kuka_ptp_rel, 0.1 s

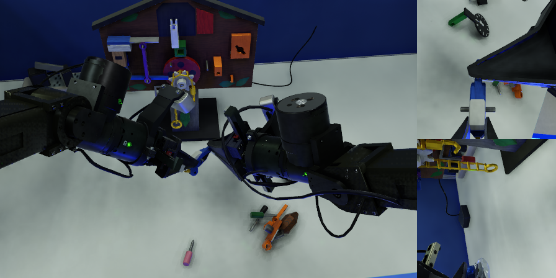R joints 33 90 47 18 -13 76, 364 -24 155, 61 67 -43, -19 -40 -90, 7. L joints -27 98 73 -27 35 11, 342 19 150, 15 -75 -64, -79 -48 38, 11. Camera -43 22 618, 68 -6 -73, -9 -100 0

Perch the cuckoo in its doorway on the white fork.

R: GRIP(0.0)
L: GRIP(23.7)
